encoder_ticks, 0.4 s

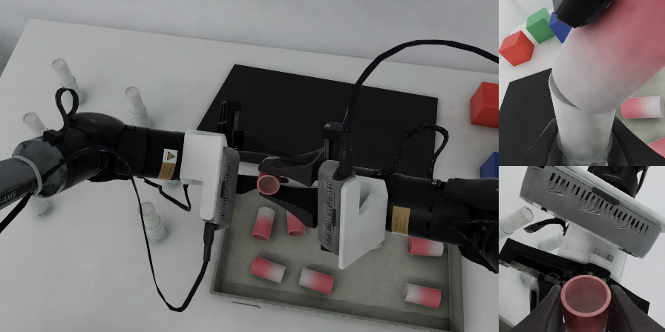R joints 18 101 -60 -87 -58 -3, 334 2 200, 19 94 -30, 54 15 83, 24. L joints -17 112 -66 87 -54 -26, 385 5 132, 24 -90 -37, -89 -4 -46, 23. Camera 91 -12 681, 47 8 -88, 17 -99 0
2250,3195,1369,1053,1386,2014,24,1860,3327,1300,3036,1428,1755,23

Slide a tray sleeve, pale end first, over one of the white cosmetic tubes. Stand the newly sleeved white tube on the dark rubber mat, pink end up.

2235,3218,1309,1012,1374,2174,13,1858,3330,1297,3040,1419,1755,11
